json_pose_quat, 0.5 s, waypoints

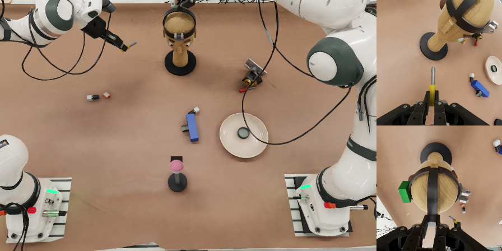R 620 -9 331, -1 50 -87, -100 4 4, 18. L 531 215 213, -1 -57 -82, -65 -62 44, 13. Camera -202 -9 1072, 42 -2 -91, -3 -100 1
{"right": {"position": [0.620, -0.009, 0.331], "rotation": [0.175, -0.667, 0.699, 0.192], "gripper": 0.018}, "left": {"position": [0.531, 0.215, 0.213], "rotation": [0.283, 0.896, -0.329, 0.100], "gripper": 0.013}}

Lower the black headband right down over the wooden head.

{"right": {"position": [0.617, -0.013, 0.323], "rotation": [0.191, -0.669, 0.694, 0.185], "gripper": 0.000}, "left": {"rotation": [0.283, 0.895, -0.329, 0.101], "gripper": 0.000}}
